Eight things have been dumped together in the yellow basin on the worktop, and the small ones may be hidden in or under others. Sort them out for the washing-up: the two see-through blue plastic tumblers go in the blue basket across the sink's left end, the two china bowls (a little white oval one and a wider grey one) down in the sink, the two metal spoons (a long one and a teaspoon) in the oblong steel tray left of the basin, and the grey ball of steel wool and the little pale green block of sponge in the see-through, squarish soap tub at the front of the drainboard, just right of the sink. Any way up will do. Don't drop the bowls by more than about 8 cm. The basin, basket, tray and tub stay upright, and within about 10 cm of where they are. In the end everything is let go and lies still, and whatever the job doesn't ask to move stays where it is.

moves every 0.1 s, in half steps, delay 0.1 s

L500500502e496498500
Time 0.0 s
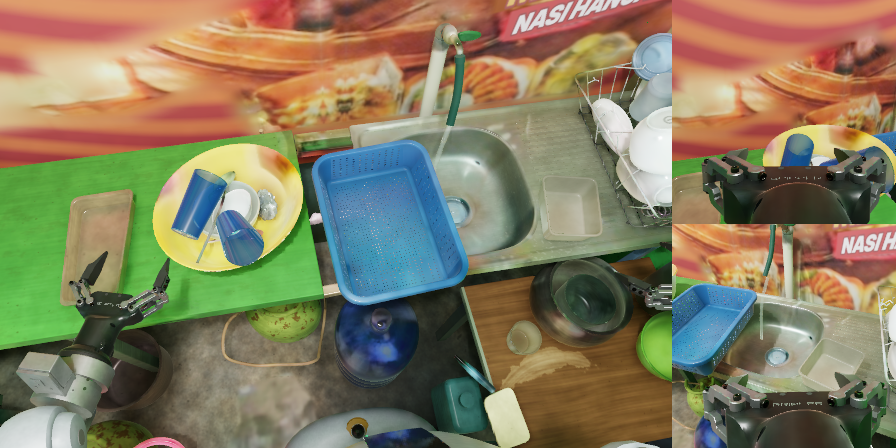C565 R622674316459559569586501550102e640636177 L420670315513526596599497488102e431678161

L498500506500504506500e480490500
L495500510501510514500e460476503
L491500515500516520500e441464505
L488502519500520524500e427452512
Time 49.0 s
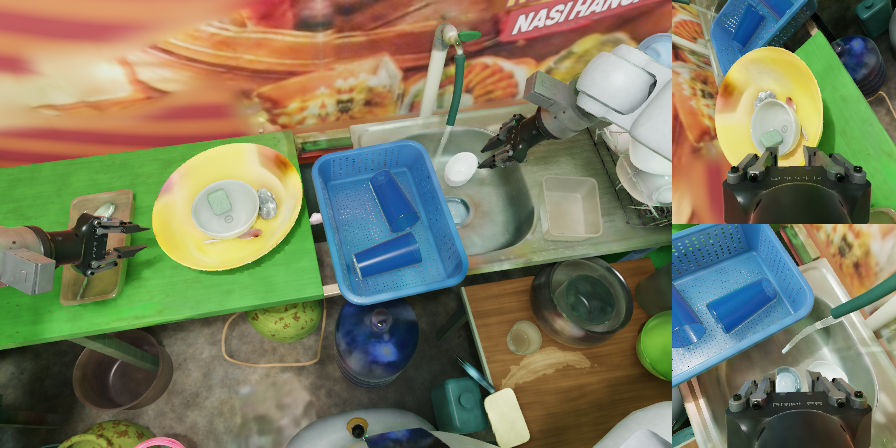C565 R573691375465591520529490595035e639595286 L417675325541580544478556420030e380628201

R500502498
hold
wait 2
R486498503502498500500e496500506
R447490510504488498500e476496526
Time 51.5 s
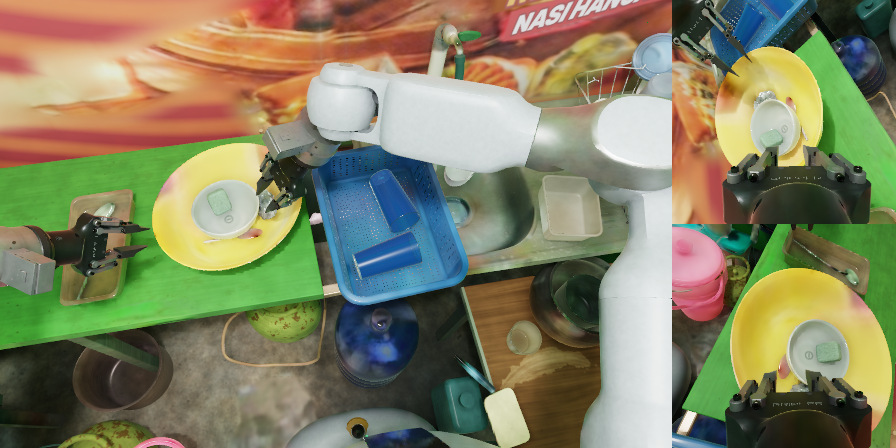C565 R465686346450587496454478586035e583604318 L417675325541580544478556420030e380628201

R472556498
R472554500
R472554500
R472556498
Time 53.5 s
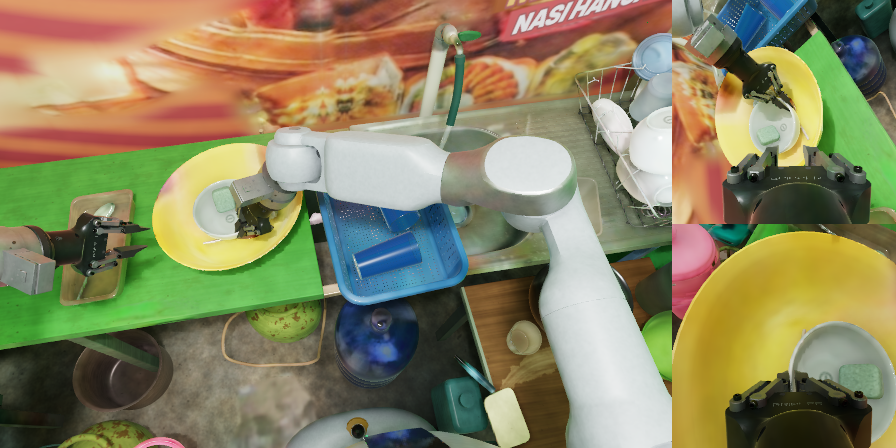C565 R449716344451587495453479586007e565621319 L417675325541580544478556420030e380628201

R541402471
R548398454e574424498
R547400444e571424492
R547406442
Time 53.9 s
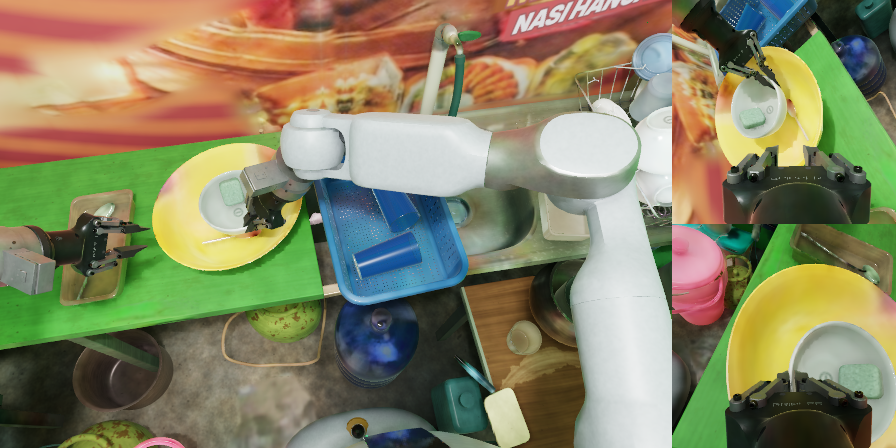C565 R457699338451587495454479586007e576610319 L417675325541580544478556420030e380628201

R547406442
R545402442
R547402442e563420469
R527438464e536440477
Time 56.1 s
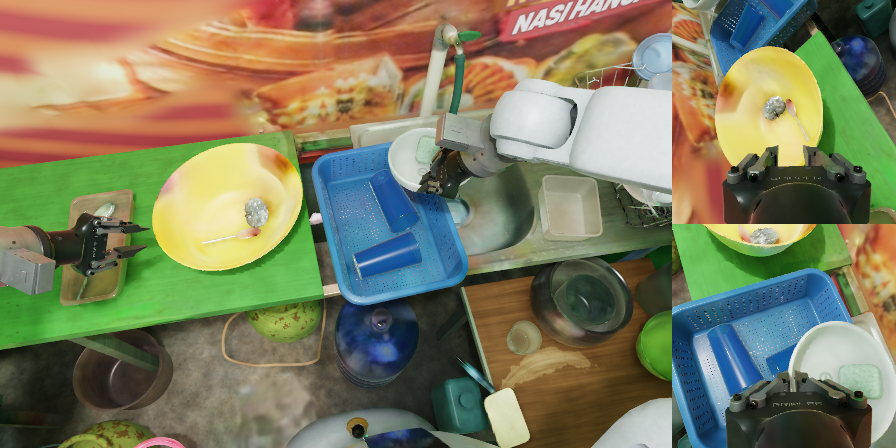C565 R543683352470592524521482596007e624570284 L417675325541580544478556420030e380628201

R638514483493550509494e563496417
R615518473491544511494e554504426
R589518471491538511494e545508438
R567518471493532509494e536510449
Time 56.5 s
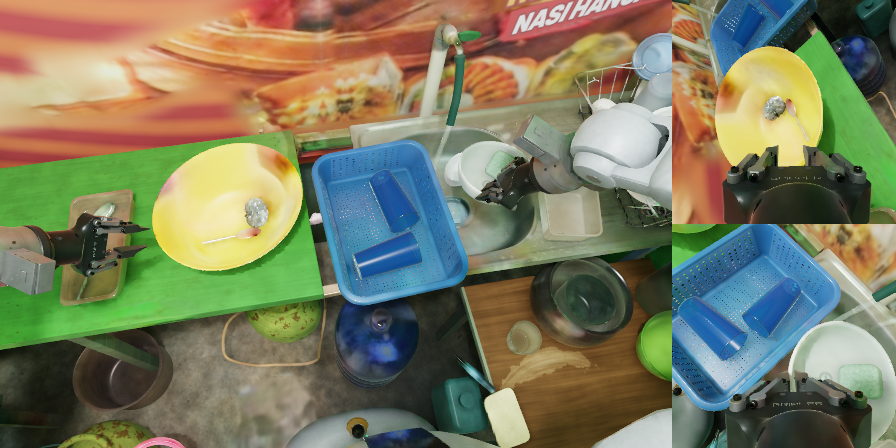C565 R569686349472592529553490584007e636569269 L417675325541580544478556420030e380628201

R544514476495522508494e525508462
R525508484498512504494e514504477
R508502495e505502490
hold
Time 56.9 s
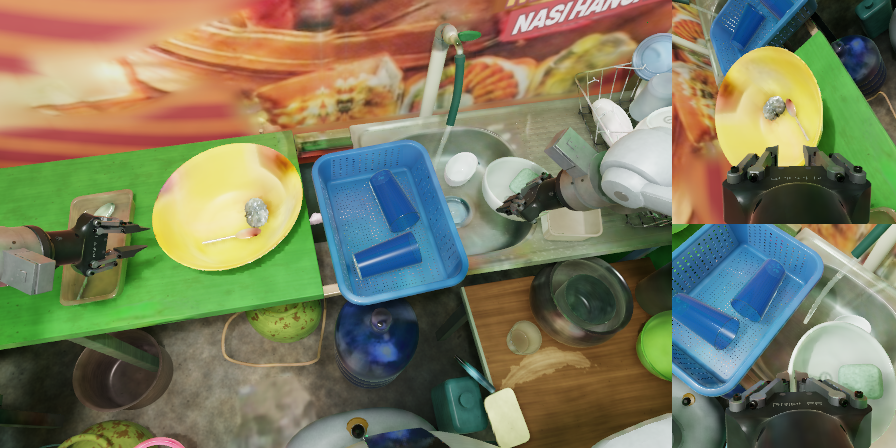C565 R577689345472591530565495576007e640571263 L417675325541580544478556420030e380628201

hold
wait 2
R499520510
R498542520
R498556524e461492561
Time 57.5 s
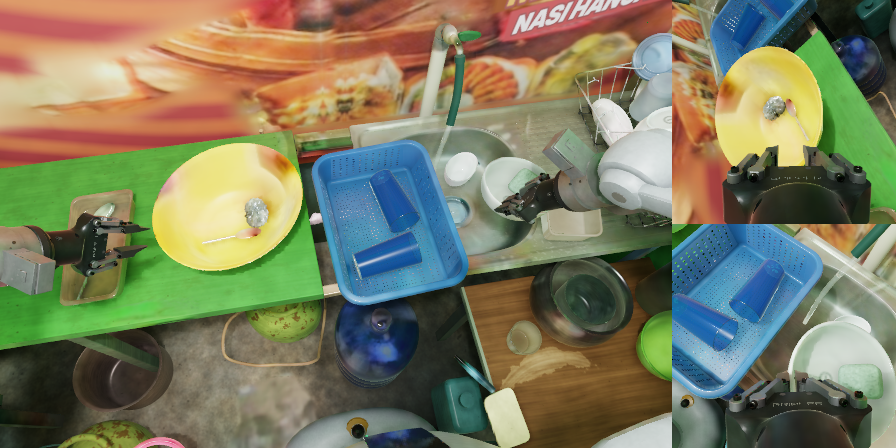C565 R576691346472591530565495576007e640571265 L417675325541580544478556420030e380628201

R498556528e454488564
R504558526
R502560524
R496556526
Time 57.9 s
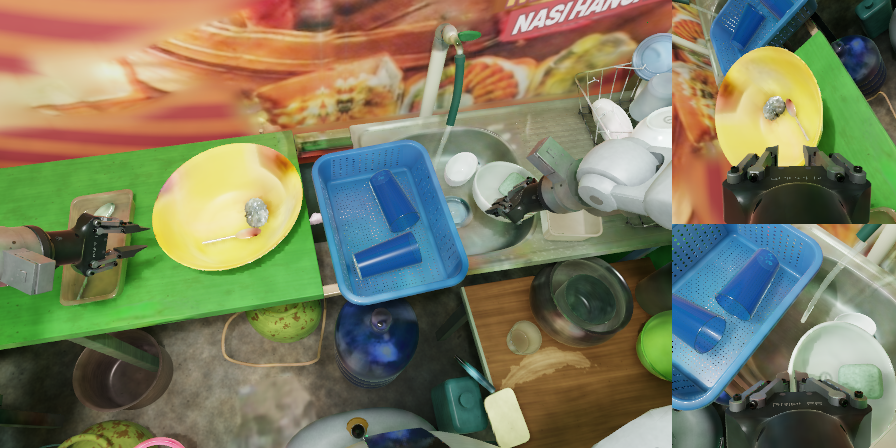C565 R576702351472591530565495576007e634572276 L417675325541580544478556420030e380628201

R496556528
R496556526
R498558526
R498558522
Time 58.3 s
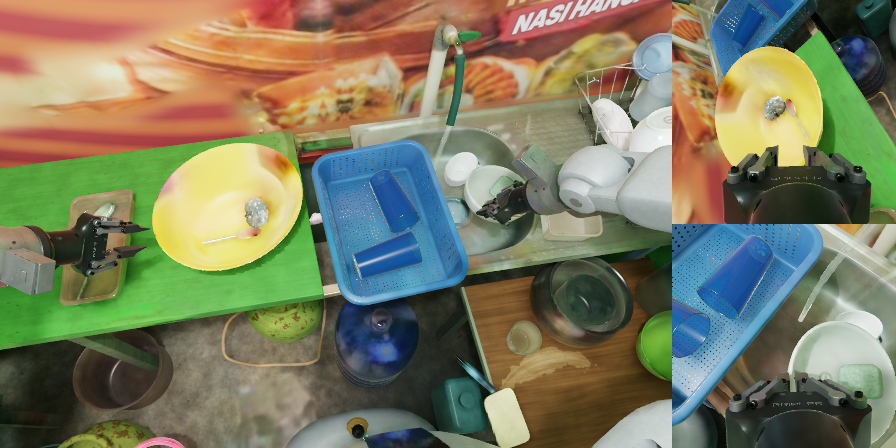C565 R575714356472591530565495576007e631578285 L417675325541580544478556420030e380628201

R499560518
R497560514
R499562510
R499562508
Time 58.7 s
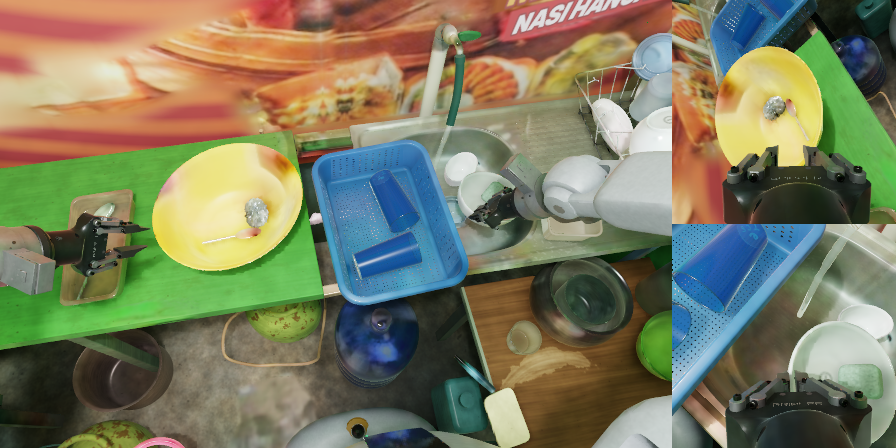C565 R574725359472591530565495576007e628585293 L417675325541580544478556420030e380628201

R500562506
R500562504
R500562502
R500550502
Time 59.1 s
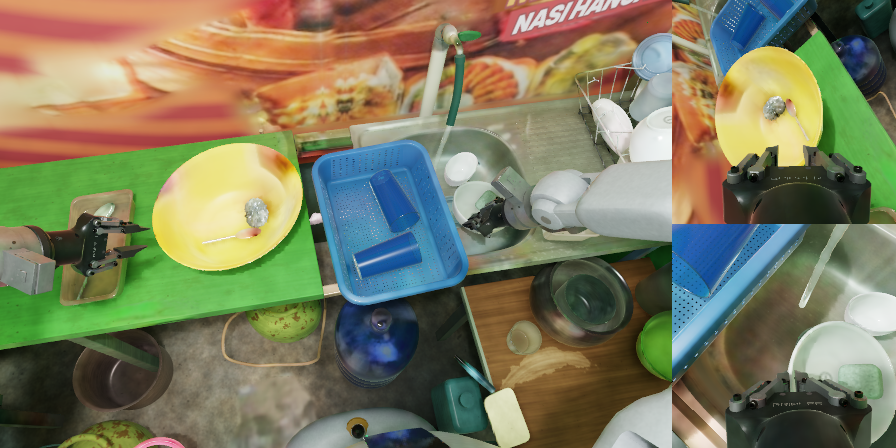C565 R574738360472591530565495576007e625593298 L417675325541580544478556420030e380628201

R500536502
R500516504500500500524
R500506502500500500524
R498502502500500500520
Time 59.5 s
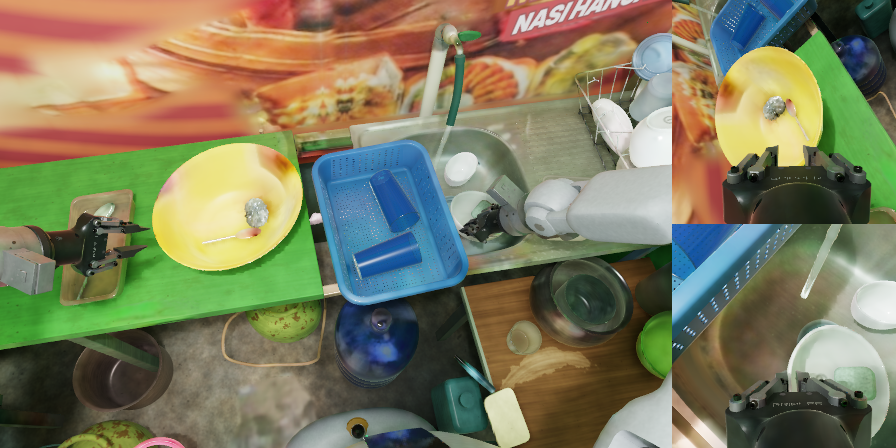C565 R574743360472591530565495576017e624597301 L417675325541580544478556420030e380628201

R500502500500500500506
hold
R500504498
R500504498
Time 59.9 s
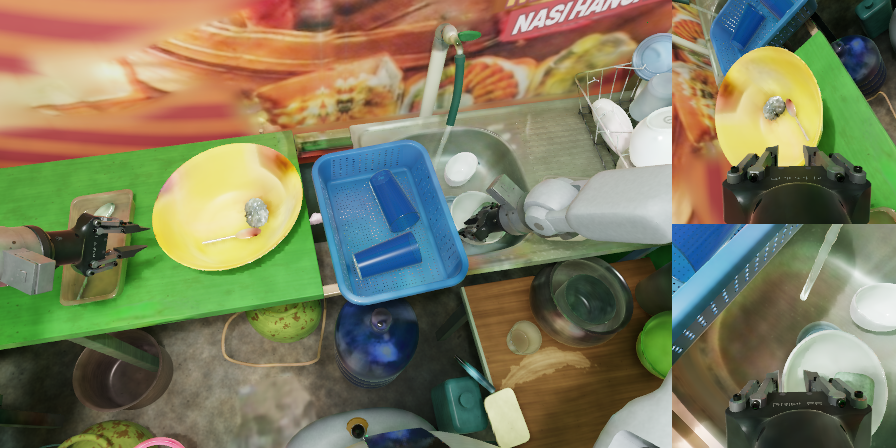C565 R574743360472591530565495576029e624597301 L417675325541580544478556420030e380628201

hold
R510460501
R520420500
R520434506502518500539
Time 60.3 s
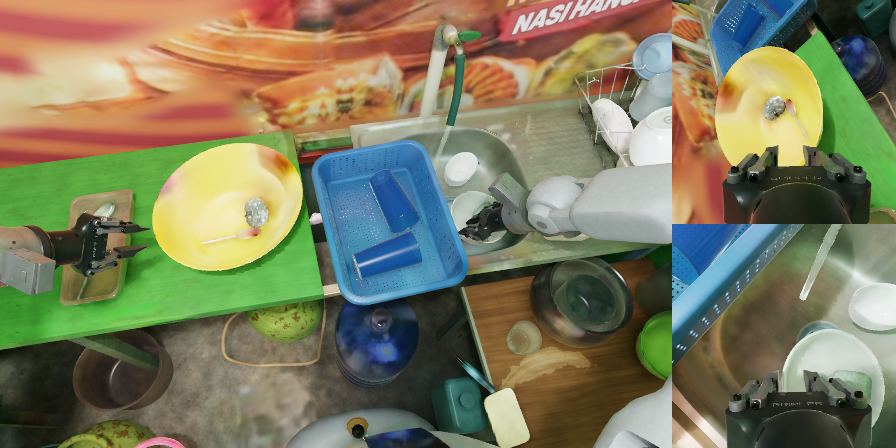C565 R576739360472591530565495576029e625596300 L417675325541580544478556420030e380628201

R512474503504532502539
R502496494502536502528
R502494498502536502510
R500492502502534502500
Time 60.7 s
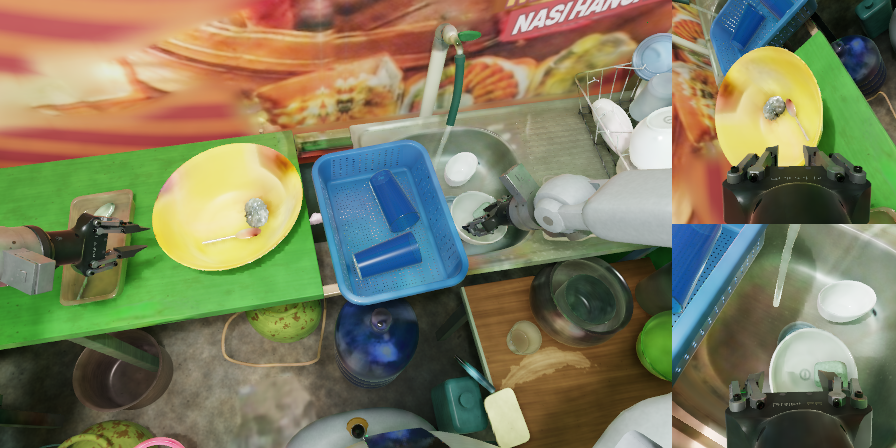C565 R579733362480590538581493559066e629592295 L417675325541580544478556420030e380628201

R504496502502536502500
R502496502504536502500
R502498500504536500500
R502498500502536500500
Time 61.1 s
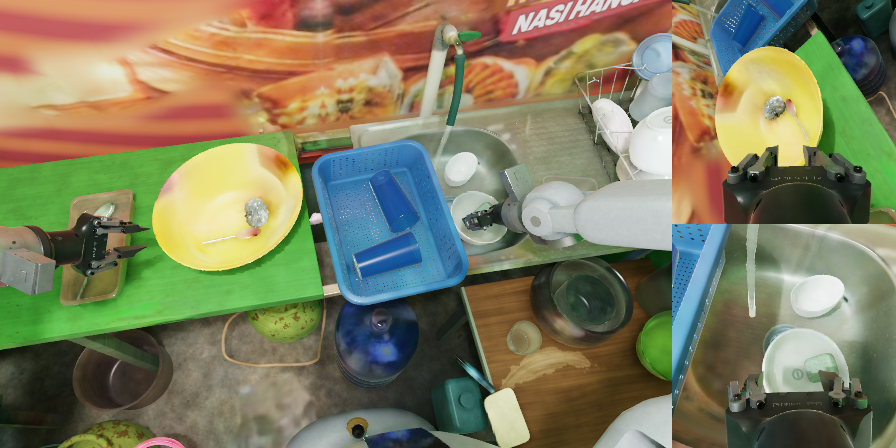C565 R580731364491589545594493534067e631593294 L417675325541580544478556420030e380628201

R502498502502534502500
R503498506504534502500
R505500506504536502500
R502500504502532502500
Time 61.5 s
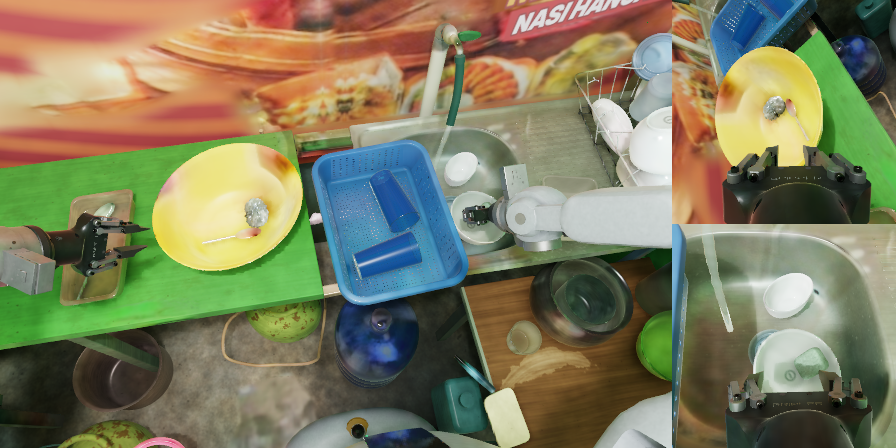C565 R582731366502588548599493508067e630596296 L417675325541580544478556420030e380628201

R502498504502526500500
R501498506502522500500
R503498506502522500500
R505498506502524500500
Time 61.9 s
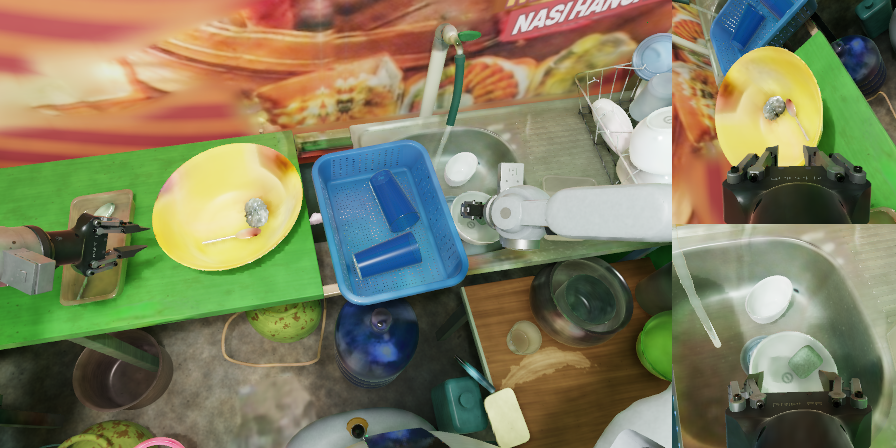C565 R583730367511587548599494488067e628598298 L417675325541580544478556420030e380628201

R503500506502524500500
R500500504502512500500
Re508512497
Re510510495
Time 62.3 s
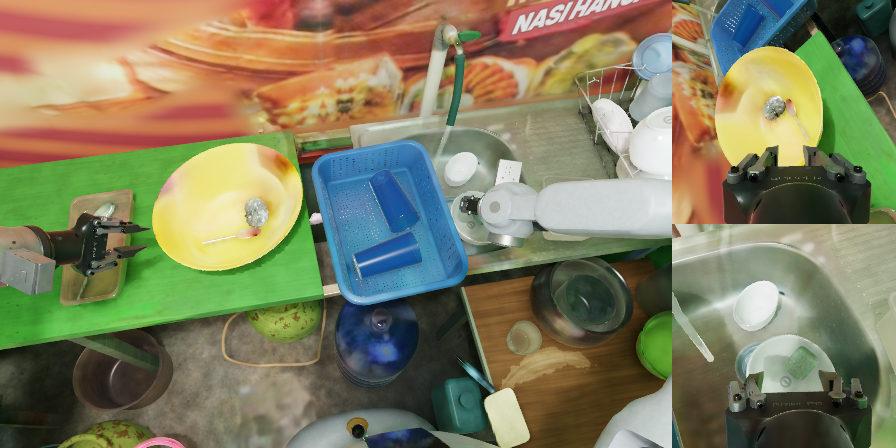C565 R583730368517586547597494476067e626599300 L417675325541580544478556420030e380628201

hold
hold
hold
R504506500500516504500
R508512503499530508500
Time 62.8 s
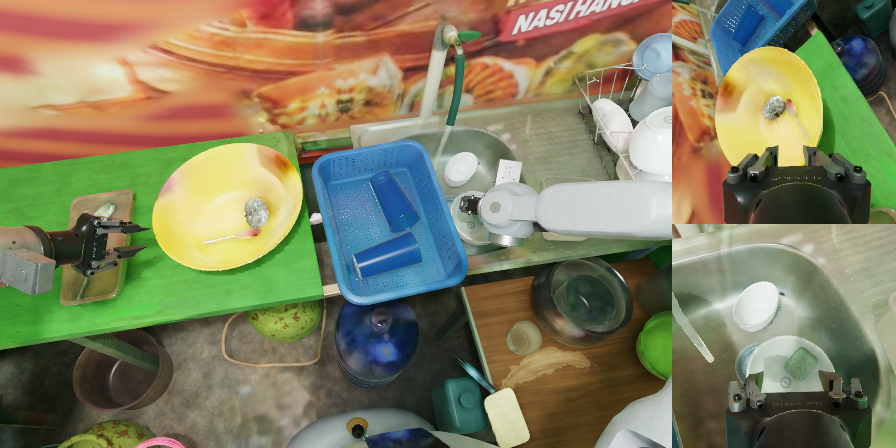C565 R583730368518586547596495474067e627601300 L417675325541580544478556420030e380628201

R507514507499536510500
R507512509499536510500e518552498
R507512509499536510500e523560494
R509516507501538512500
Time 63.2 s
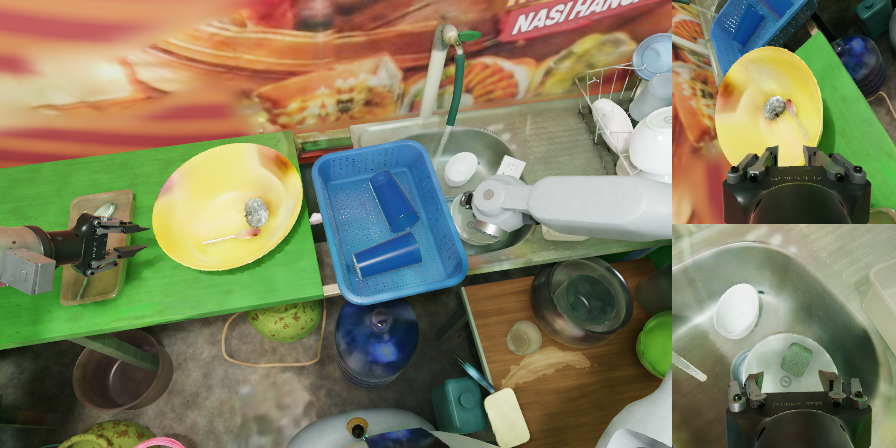C565 R585733369523588541587500451067e627607301 L417675325541580544478556420030e380628201

R507516507501538510500
R509514507499538508500
R505514508499536510500e506554497
R507516511499536510500e513562493
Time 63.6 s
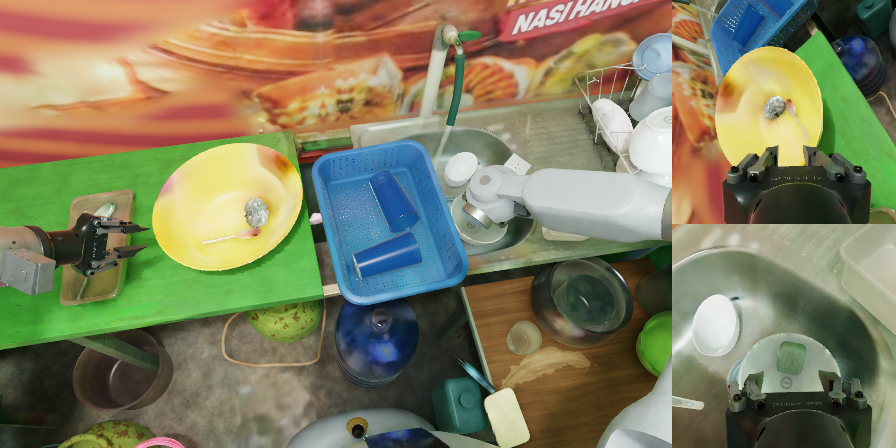C565 R586735370527590534571506430067e628615301 L417675325541580544478556420030e380628201

R515534509499524508500
R517544515500510502500
R519552516
R516552519e496548498
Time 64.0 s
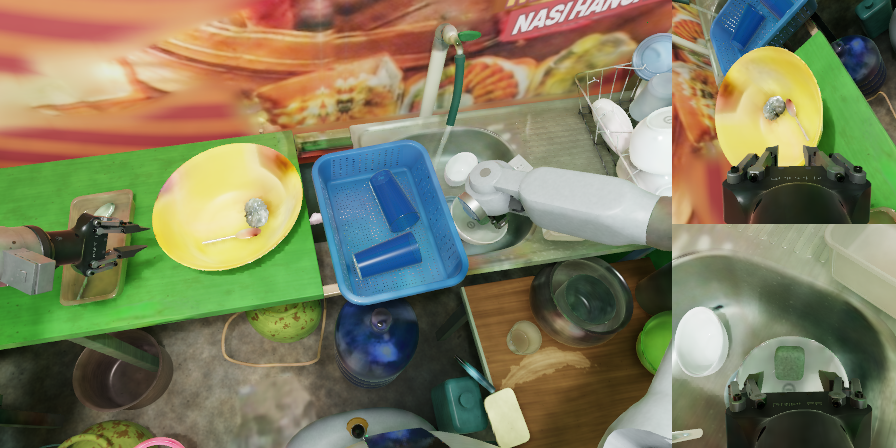C565 R589742372528591530560508421067e629624301 L417675325541580544478556420030e380628201

R517544515e500546494
R513536507
R507516507500502500460
R502504504502500500460
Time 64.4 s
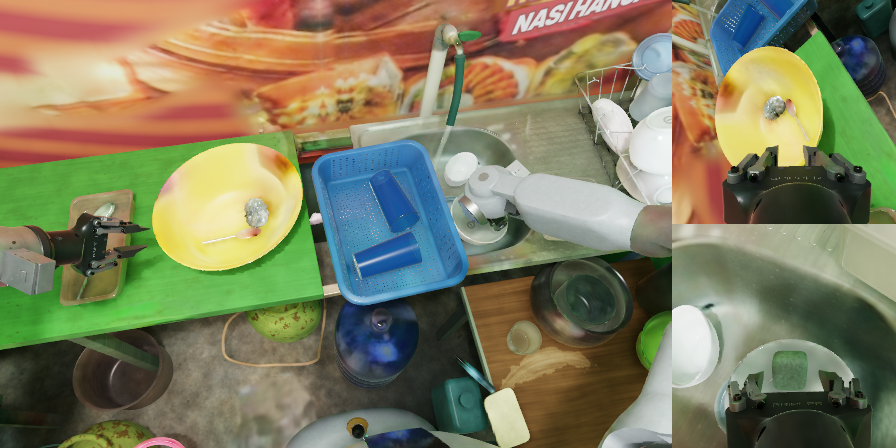C565 R591750374528591530560507420062e628631301 L417675325541580544478556420030e380628201

R498498504502500502460
R500500502500500500461
R500500500500500500468
R500500500500500500468
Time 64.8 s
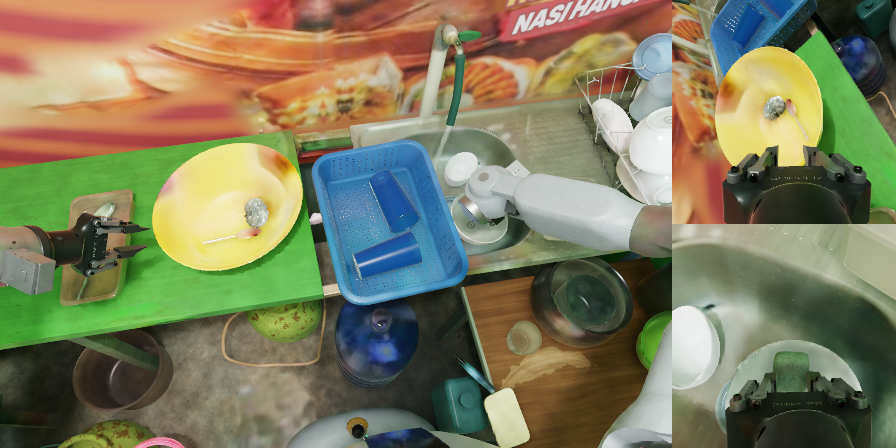C565 R591750375528591530560508420033e628631301 L417675325541580544478556420030e380628201

R500500500500500500468
R498478498
R496456496
R489418493
R481394486
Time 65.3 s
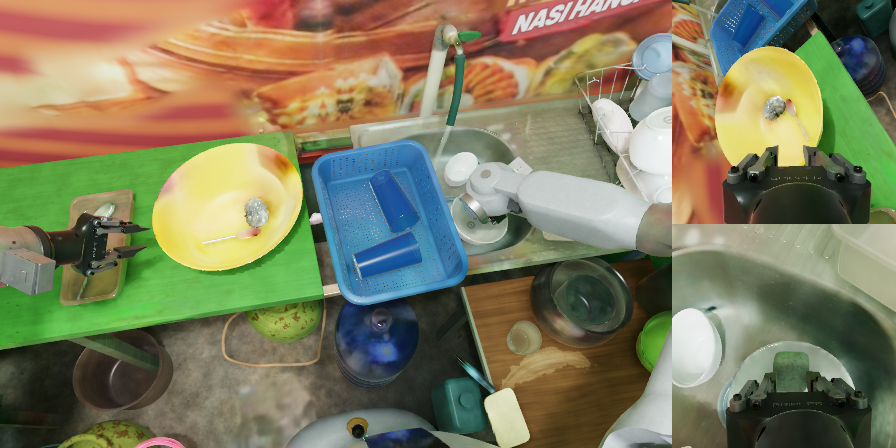C565 R591745373528591529560507420033e629628300 L417675325541580544478556420030e380628201

R475382486
R473384484e526464478
R475386484e524468478
R473386484
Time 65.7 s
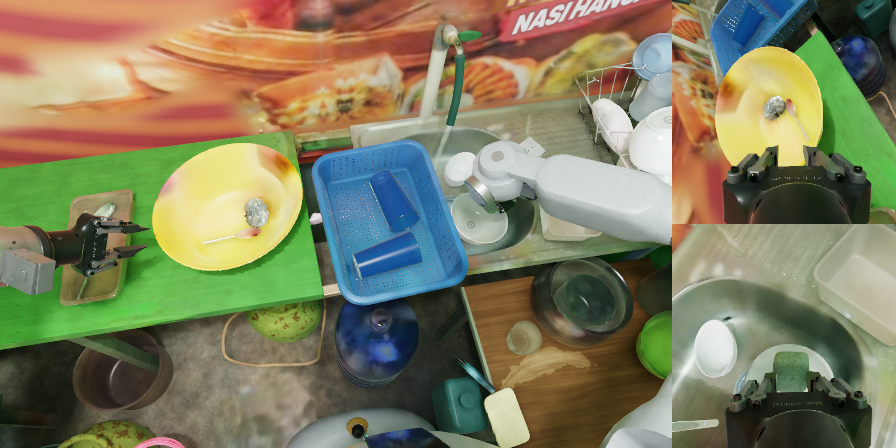C565 R587723370529591529560507420033e634619296 L417675325541580544478556420030e380628201

R475384484
R475384482
R485428491
R492474501
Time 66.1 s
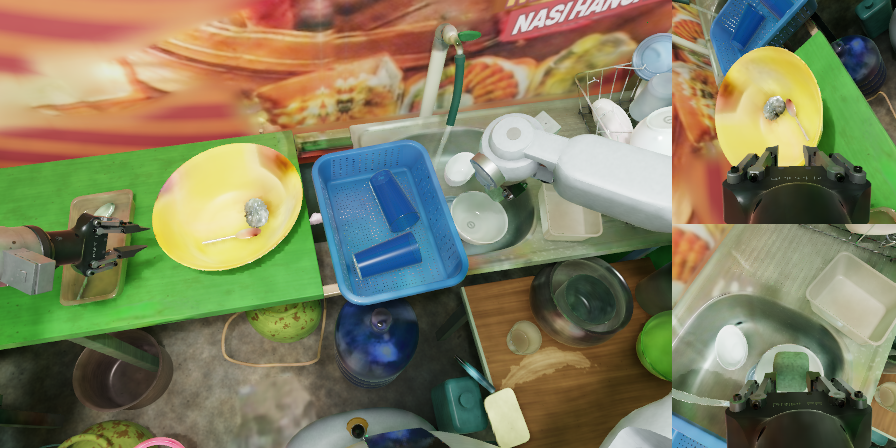C565 R583702366528591530560508420033e637613293 L417675325541580544478556420030e380628201

hold
hold
R524500500
R546500504498498500490
R558500507
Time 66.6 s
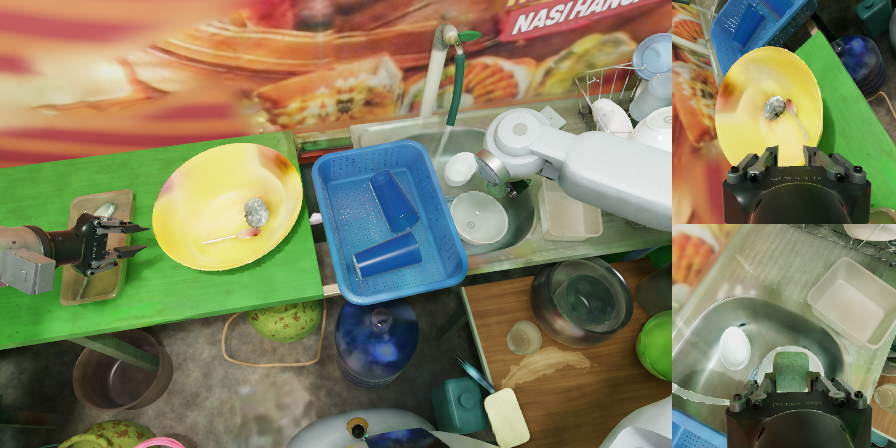C565 R585700366528591530561508421033e638612292 L417675325541580544478556420030e380628201

R557500509500498498490
R559502509
R559502509
R559502511500500500490
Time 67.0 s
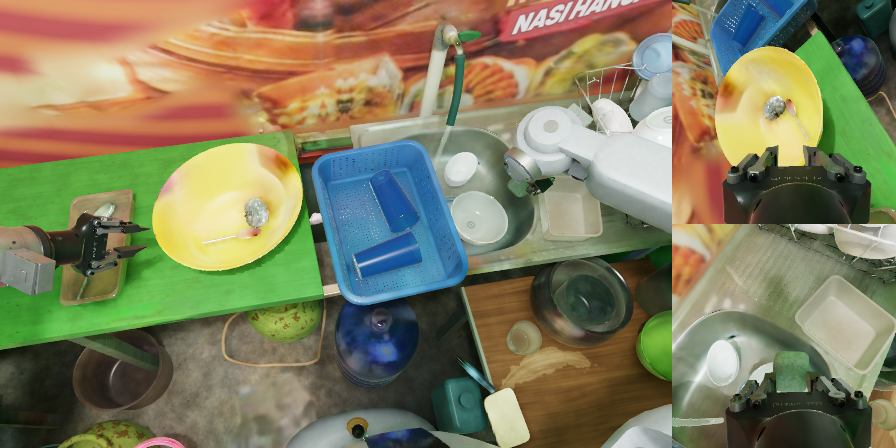C565 R596701367528591530562507422033e643612286 L417675325541580544478556420030e380628201

R557502511500498500490
R559504509
R559506509500498498490
R559506509
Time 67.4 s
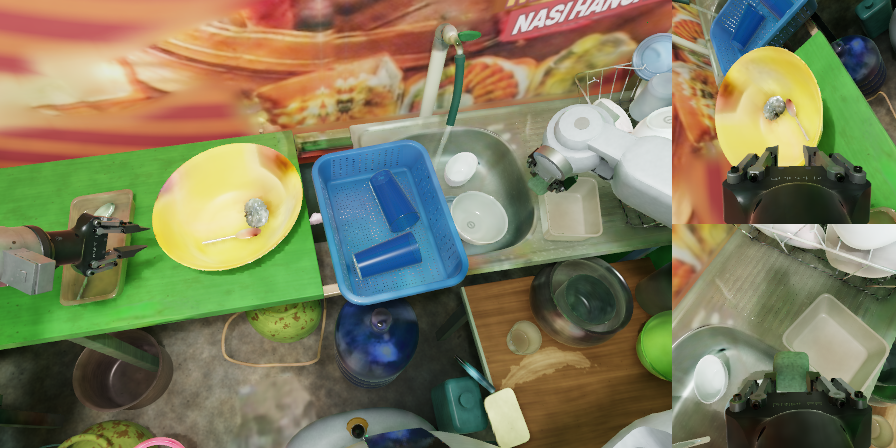C565 R607702369527591530564506423033e648613280 L417675325541580544478556420030e380628201

R557506509
R557510509500498498490
R557516509
R552526506
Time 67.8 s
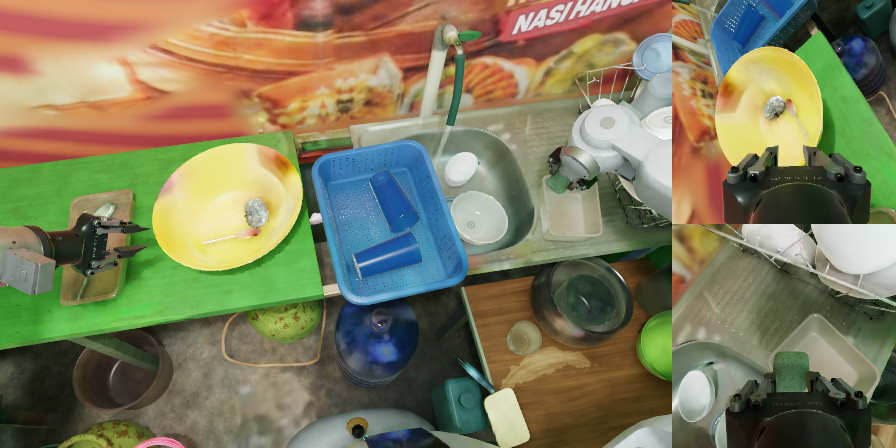C565 R618703371528591530565505425033e650614276 L417675325541580544478556420030e380628201

R548536504498500500490
R536546501e505518492
R528552500e502520498
R512556499
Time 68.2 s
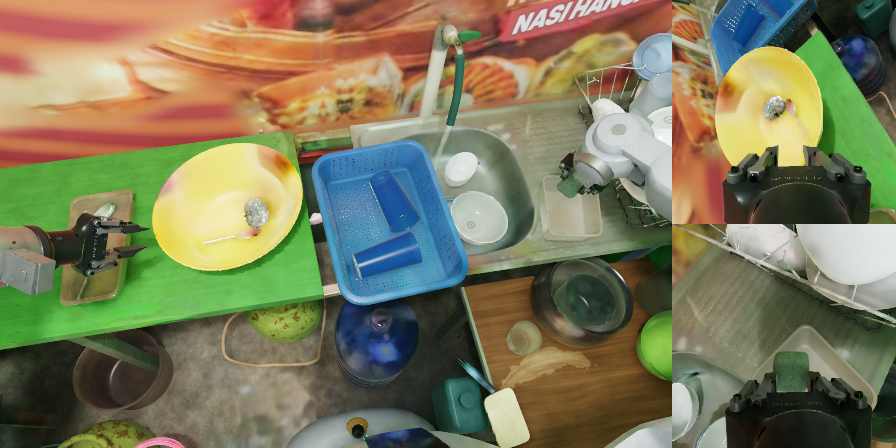C565 R626711371527591530566505425033e651617274 L417675325541580544478556420030e380628201

R506556500
R502546500
R504538498
R504518502502500498520
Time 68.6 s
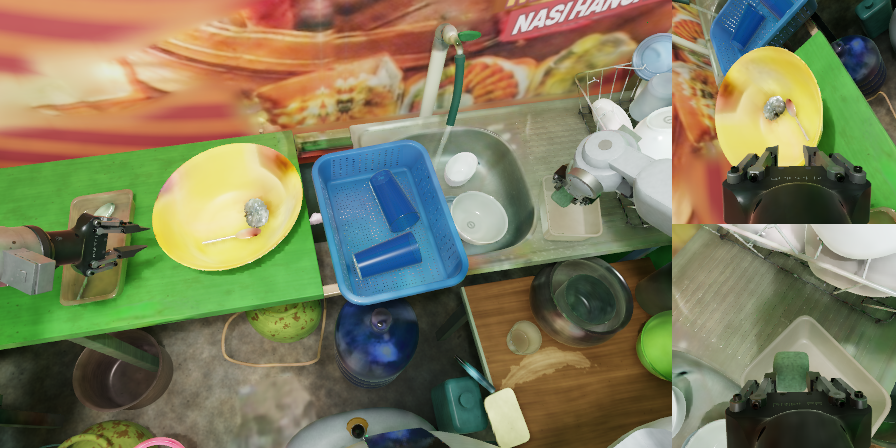C565 R627720371527592530566505425033e651619275 L417675325541580544478556420030e380628201

R502508500500500498520
R500502500500500500517
R498502500500500500506
hold
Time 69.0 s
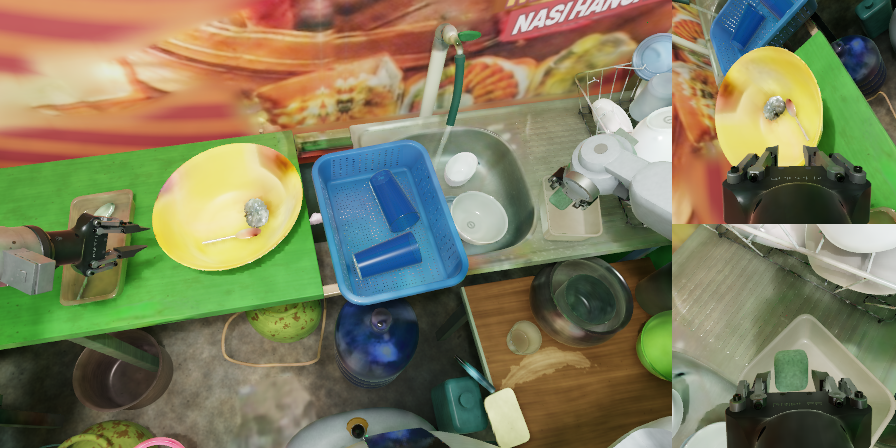C565 R627722372528591530566505425050e651619275 L417675325541580544478556420030e380628201

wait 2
R495454494
R489406487
R473380486
R464384477
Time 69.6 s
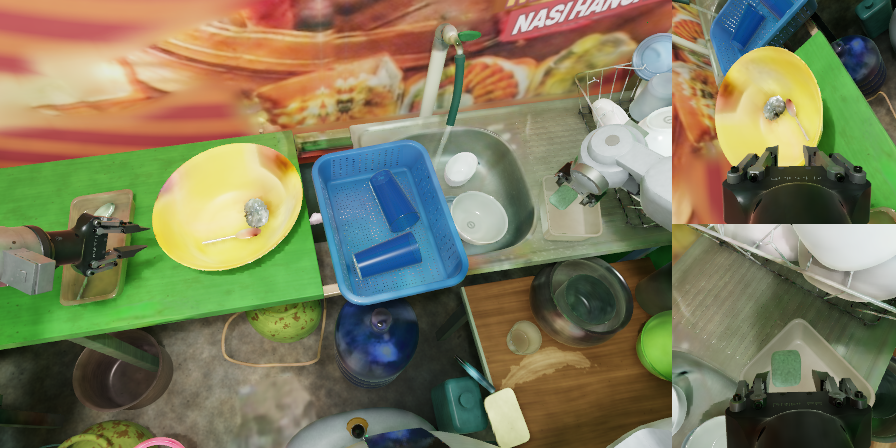C565 R626711369529591529565503424051e652617273 L417675325541580544478556420030e380628201

R451398460502498502527
R442406451502498502527
R458444470502498500519
R482478495504498500505
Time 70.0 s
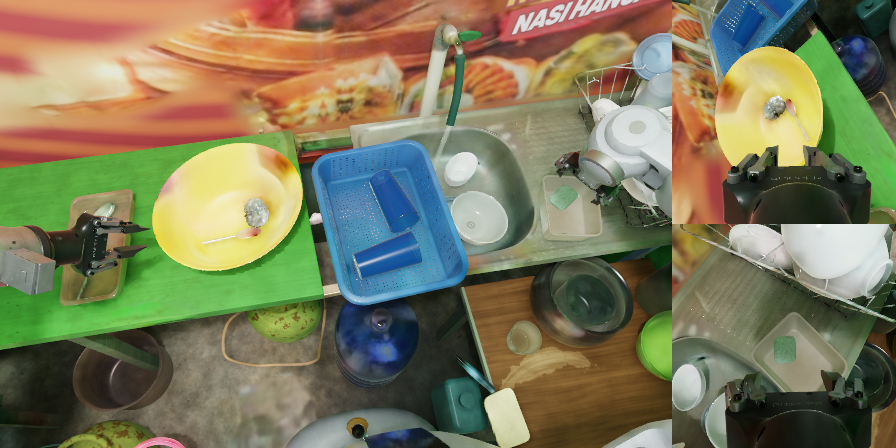C565 R618693361528592529565504424074e654615268 L417675325541580544478556420030e380628201

hold
Re500490498
Re500490500
R500496502
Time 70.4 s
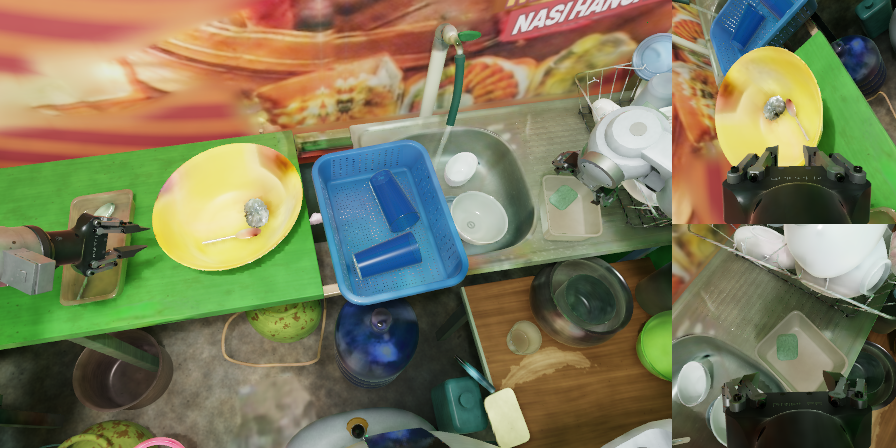C565 R617692360528591530565505424077e654614267 L417675325541580544478556420030e380628201

hold
hold
hold
L502502502498500500500e498492506
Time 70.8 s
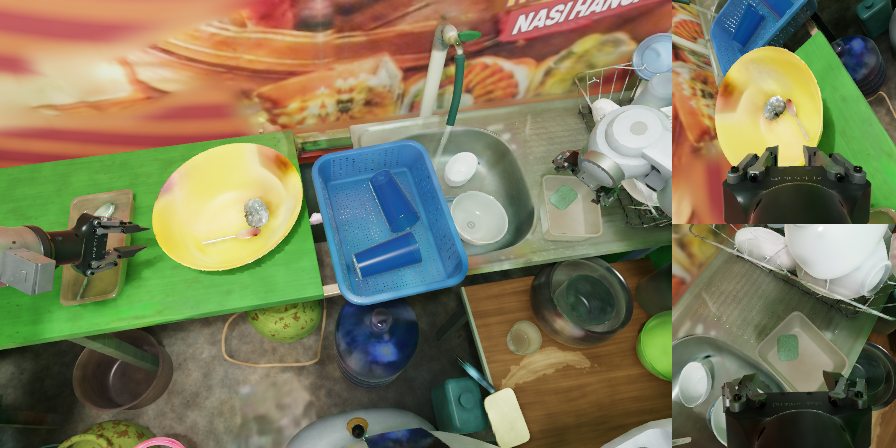C565 R617692360528591530565505425077e654613267 L417675325541580544478556420030e380627202

L503504506492496499500e495474516
L505506512486492499500e494450530
L504510518482488499500e494430544
L508520527476484500500e497416562
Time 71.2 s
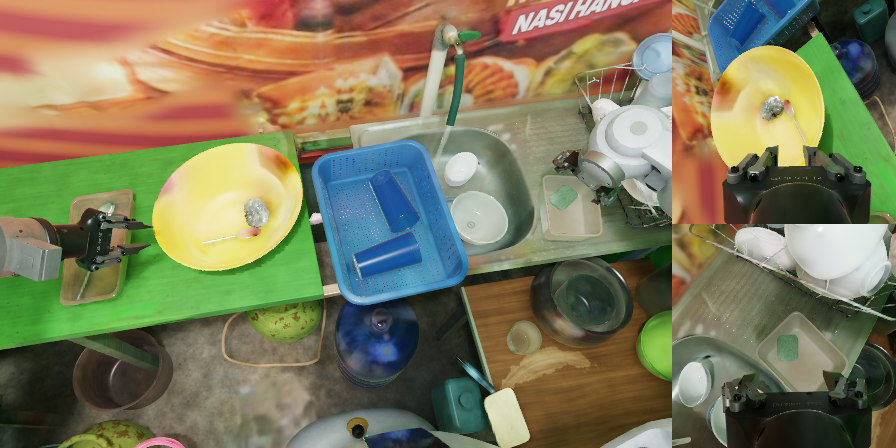C565 R617692360528591530565505425077e654613267 L419676326540583540481550415030e379620206

L509528531472480502500e505404581
L513534537469478505500e516398598
L515544539467476509500e529402613
L521550542469474511500e544408624
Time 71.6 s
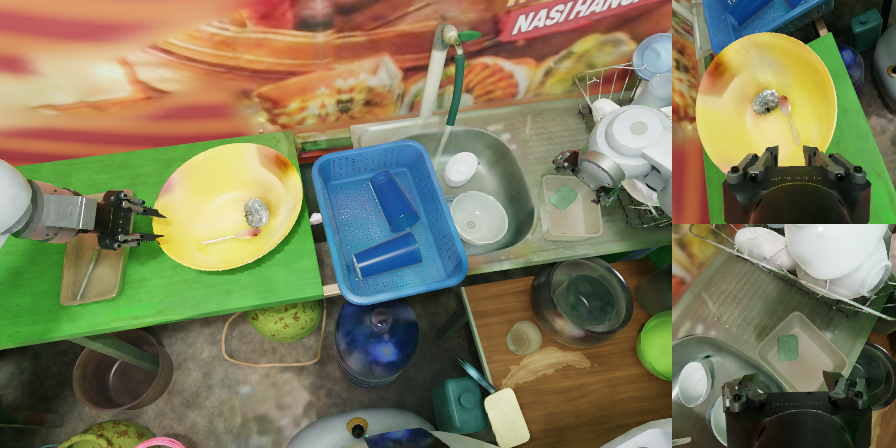C565 R617692360528591530565505425077e654613267 L422681333534590528494531405030e382601224

L527558542471474516500e557420631
L529564539470474520500e571436634
L535566535474476522500e581452633
L536566529478480522500e586468622
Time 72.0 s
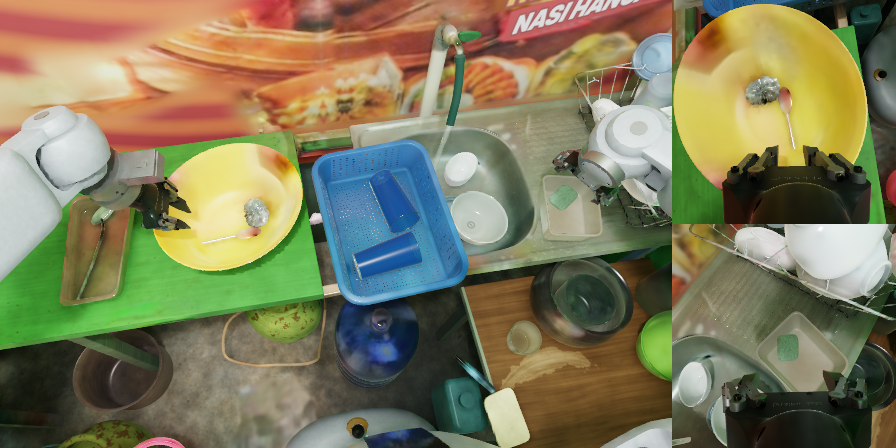C565 R617692360528591530565505425077e654613267 L430692341519597513510511401030e394585250

L538564521480484520500e585482609
L537556517484486519500e581494593
L531546513489488517500e570500574
L523536508491492513500e554502553
